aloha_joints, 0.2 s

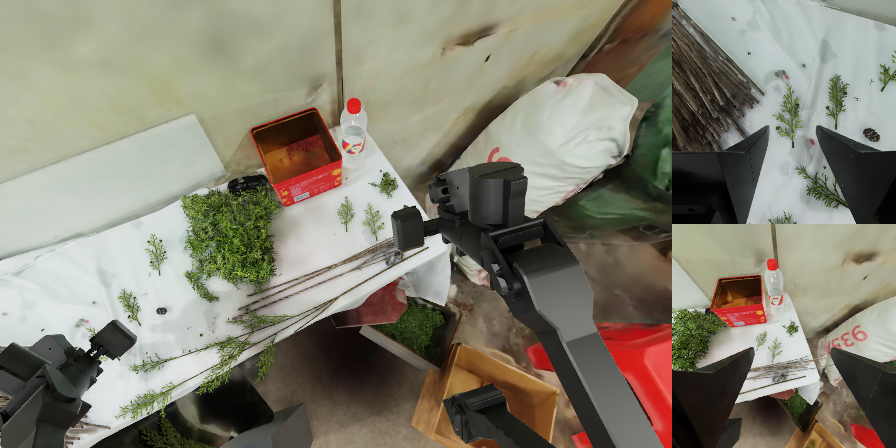R joints 0 71 73 -44 1 0, 354 -235 276, 74 -3 -67, -3 -100 1, 86. L joints 39 95 53 -15 5 7, 318 466 63, 47 28 -84, 51 -86 0, 53. Camera 149 -3 769, 40 -11 -91, -28 -96 0
[0.679, 1.656, 0.929, -0.266, 0.081, 0.122, 0.62, -0.007, 1.246, 1.278, -0.773, 0.020, 0.007, 1.00]

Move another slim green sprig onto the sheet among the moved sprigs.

[0.679, 1.622, 0.919, -0.289, 0.082, 0.125, 0.62, -0.007, 1.246, 1.278, -0.773, 0.020, 0.007, 1.00]
